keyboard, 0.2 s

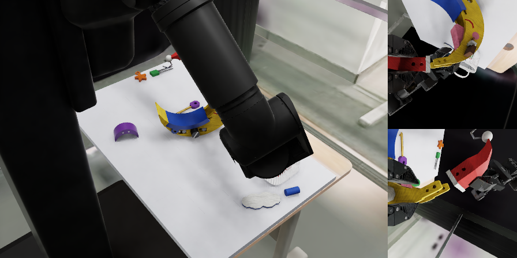R 97 714 964, -17 15 97, 90 -38 22, 34. L 6 632 1006, 50 38 -78, 57 -82 -3, 25. Camera 898, 0 68 73, 100 0 0

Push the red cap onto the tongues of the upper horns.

R> x34 L> d2 r2 s8 k3 q3 j2 x25
